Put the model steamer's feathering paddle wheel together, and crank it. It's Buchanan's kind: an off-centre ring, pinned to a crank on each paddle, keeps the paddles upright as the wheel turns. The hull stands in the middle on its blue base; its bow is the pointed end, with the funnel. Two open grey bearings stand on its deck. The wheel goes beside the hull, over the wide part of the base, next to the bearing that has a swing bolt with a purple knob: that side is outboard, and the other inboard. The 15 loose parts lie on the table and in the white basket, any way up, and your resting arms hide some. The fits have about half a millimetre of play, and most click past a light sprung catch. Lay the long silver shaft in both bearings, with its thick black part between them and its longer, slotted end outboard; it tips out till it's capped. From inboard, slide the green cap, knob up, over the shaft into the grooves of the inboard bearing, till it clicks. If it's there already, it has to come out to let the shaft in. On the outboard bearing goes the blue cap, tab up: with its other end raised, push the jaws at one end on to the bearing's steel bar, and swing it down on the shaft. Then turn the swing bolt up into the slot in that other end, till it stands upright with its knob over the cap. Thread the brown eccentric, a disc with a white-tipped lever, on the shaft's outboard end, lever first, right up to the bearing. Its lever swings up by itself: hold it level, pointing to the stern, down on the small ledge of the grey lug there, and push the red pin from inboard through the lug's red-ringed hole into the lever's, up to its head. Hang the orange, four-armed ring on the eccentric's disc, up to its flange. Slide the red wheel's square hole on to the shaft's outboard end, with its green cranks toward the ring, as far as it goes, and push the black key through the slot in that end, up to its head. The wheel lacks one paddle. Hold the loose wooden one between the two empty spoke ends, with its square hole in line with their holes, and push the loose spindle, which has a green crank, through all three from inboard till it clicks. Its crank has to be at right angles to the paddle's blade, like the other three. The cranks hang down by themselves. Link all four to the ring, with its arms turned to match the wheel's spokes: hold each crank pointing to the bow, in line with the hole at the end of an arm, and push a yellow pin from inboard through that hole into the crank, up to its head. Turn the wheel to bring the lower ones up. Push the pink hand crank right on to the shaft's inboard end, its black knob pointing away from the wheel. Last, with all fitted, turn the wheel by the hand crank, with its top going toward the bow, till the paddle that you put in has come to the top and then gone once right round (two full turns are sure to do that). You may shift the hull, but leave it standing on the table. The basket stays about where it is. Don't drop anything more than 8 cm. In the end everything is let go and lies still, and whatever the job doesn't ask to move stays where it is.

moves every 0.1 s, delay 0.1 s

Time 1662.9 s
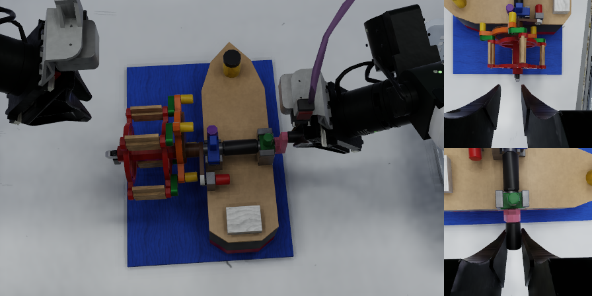C568 R524686329423564503493488599016 L463657328576565504507498400023

R500501504
R499501504
R499501504
R500501504
R500501504
R500501504
R500501504
R500501504
R500501503
R500501502
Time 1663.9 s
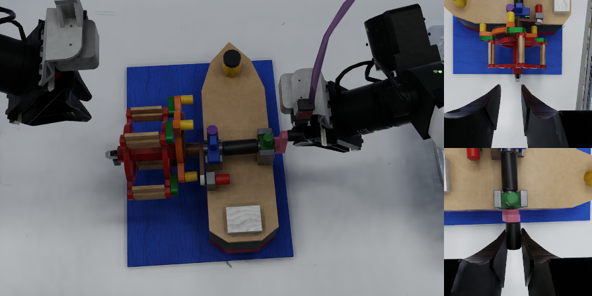C568 R524686330423564503493487599016 L463657328576565504507498400023

hold
hold
hold
R500501500500500499531
R500501500500500499531
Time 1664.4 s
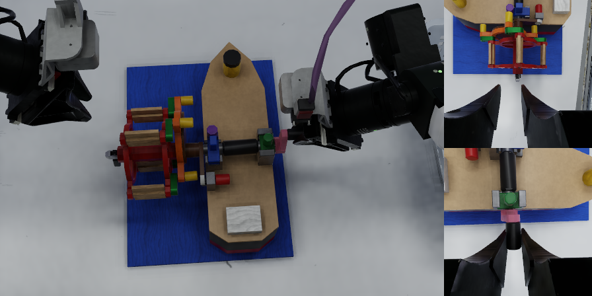C568 R524686330423564504493486599017 L463657328576565504507498400023

R500501500500500499528
R498503493497499499500
R497506488495498499500
R498506488495499499500
